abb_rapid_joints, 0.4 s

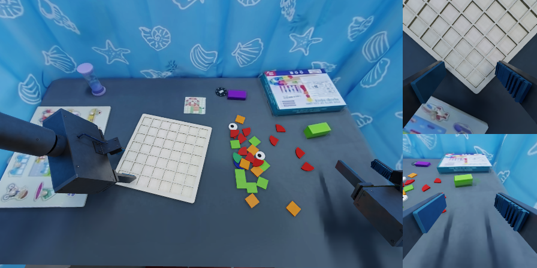R joints 68 -98 67 121 -31 -46 -162, 344 -319 73, 86 3 -52, 4 -100 1, 74. L joints -105 -75 132 -127 -27 107 4, 355 233 41, 17 -28 -94, -87 -50 -1, 74. Camera 199 48 468, 50 -1 -87, 1 -100 1
T_ROB_R: MoveAbsJ [68.3,-97.6,67.0,121.1,-31.4,-46.1,-162.0], vmax, fine, tool0;
T_ROB_R: g_MoveTo 74.0;
T_ROB_L: MoveAbsJ [-105.0,-74.9,132.1,-127.1,-27.2,106.6,3.8], vmax, fine, tool0;
T_ROB_L: g_MoveTo 74.0;

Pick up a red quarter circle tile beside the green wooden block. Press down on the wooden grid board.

T_ROB_R: MoveAbsJ [73.5,-99.4,65.8,118.3,-31.1,-52.2,-162.3], vmax, fine, tool0;
